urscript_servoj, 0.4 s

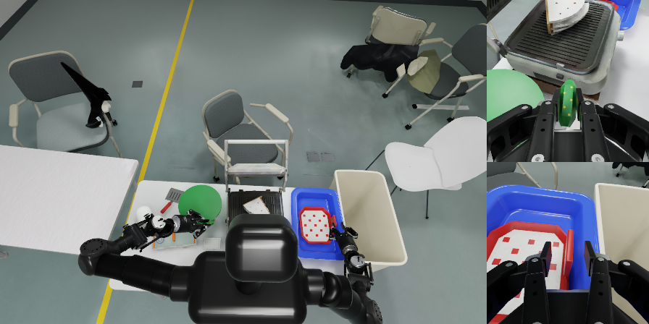R joints -10 -23 89 63 31 7 -18, 379 -452 123, 88 6 -47, 11 -99 9, 41. L joints -40 69 -20 -111 -55 8 24, 295 193 236, 32 -68 -67, -91 -42 0, 22. Camera -135 25 1423, 55 2 -84, 7 -100 2
servoj([-0.1747, -0.4072, 1.5477, 1.1035, 0.5372, 0.1172, -0.3104]) # right
rq_move(136) # right
servoj([-0.6978, 1.2101, -0.3553, -1.9294, -0.9561, 0.1471, 0.4265]) # left
rq_move(191) # left

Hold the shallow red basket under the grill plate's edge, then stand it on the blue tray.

servoj([-0.1435, -0.3711, 1.5504, 1.0002, 0.5663, 0.1619, -0.3475]) # right
rq_move(137) # right
rq_move(203) # left
